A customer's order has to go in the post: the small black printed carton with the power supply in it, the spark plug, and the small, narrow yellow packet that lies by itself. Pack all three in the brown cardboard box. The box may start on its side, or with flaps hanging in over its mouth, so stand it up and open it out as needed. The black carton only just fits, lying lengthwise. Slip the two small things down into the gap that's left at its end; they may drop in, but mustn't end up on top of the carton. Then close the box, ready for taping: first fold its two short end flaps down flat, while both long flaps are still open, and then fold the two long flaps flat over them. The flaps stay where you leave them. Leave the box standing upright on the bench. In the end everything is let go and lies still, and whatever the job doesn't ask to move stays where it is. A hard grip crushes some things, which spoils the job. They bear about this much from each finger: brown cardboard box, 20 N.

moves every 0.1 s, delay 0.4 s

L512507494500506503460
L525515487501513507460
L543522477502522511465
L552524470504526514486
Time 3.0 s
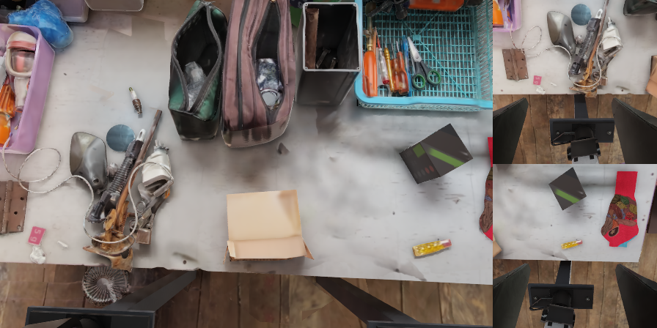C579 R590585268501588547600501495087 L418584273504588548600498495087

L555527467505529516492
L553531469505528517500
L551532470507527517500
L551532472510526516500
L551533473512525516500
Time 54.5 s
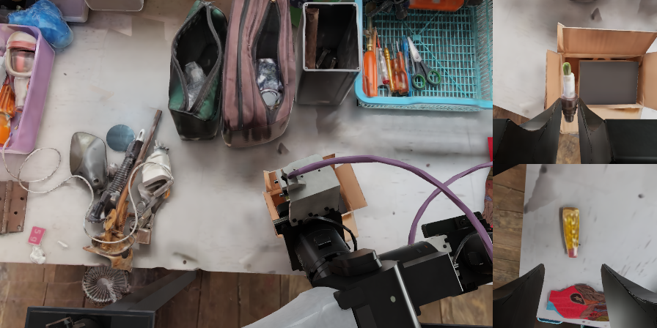C579 R584658242480598496480500598057 L514633256478572565595500532016

R498516496 L490517499498501505490
R499515499 L491510499498501504490
R499515498 L492509499498501504490
R498509497 L492509499498501504490
R499504498 L492509499498501504490
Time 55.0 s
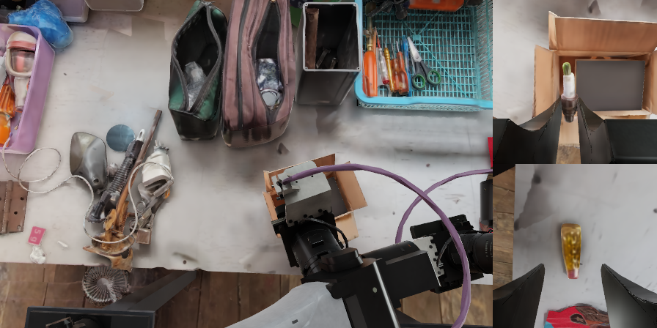C579 R583668241480598496480500598057 L514643256479572566595498532016

L493508500498500503490
L496505500
L498507501
L499509500
L499510499
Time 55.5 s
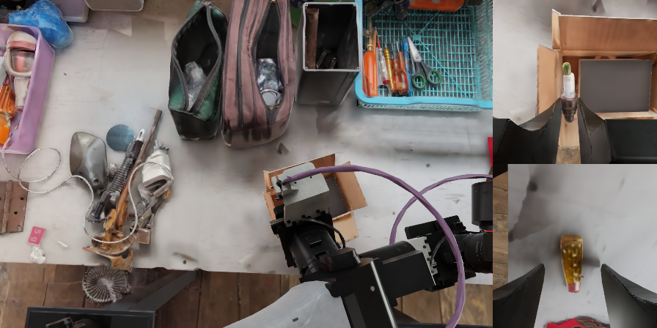C579 R583672241480598495480501598057 L513644255478572565595500532015

L499510499
L499510499
L499510499
L499507499
L499504499
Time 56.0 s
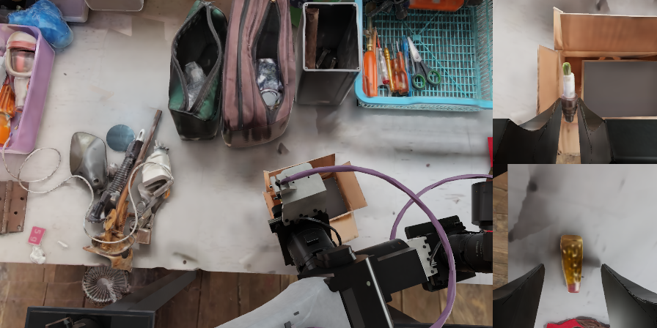C579 R583672241480598495480501598057 L512647256477572565595501532015

hold
hold
hold
hold
R499500500500501500492 L501500500500500500514
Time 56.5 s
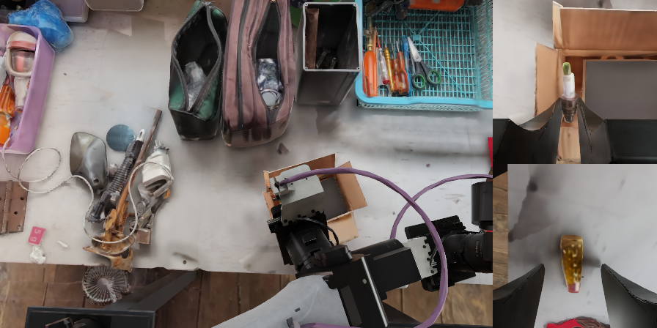C579 R583672241480598495480501598057 L512650256477572565595502532015

R499499500500501500492 L500500500500500500508
R500500500500501500484 L500500500500500500505
R500500500500500500484
R500499500500500500484
R500499500500500500484
R500500500500500500484
R500500501500500500485
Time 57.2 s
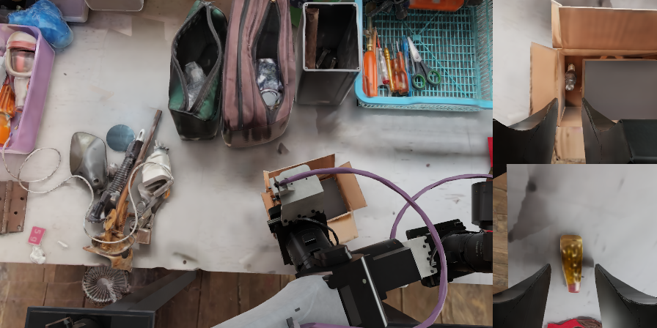C579 R583672241480598495481501598040 L512650256477573565595502532023

R500500500500500500488
R500499500500500500489
R500500500500500500493
R500500501501500500493
R500500500500500500493
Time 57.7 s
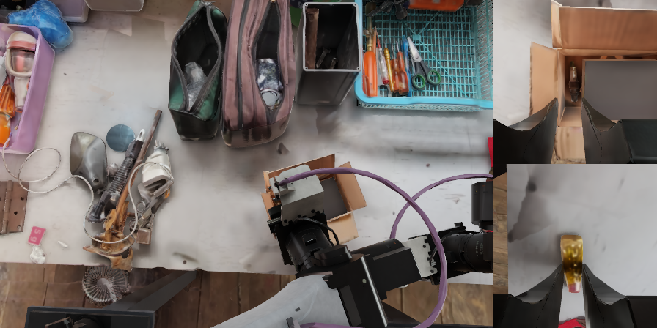C579 R583672241480598495481501598018 L512650256477573565595502532023

hold
L506480502501500498500
L511460503501500496500
R501480506503500500490 L506439504500500494500
R501460512505500499490 L500427504500500491500
R488441521508507502490 L471440501498500491500
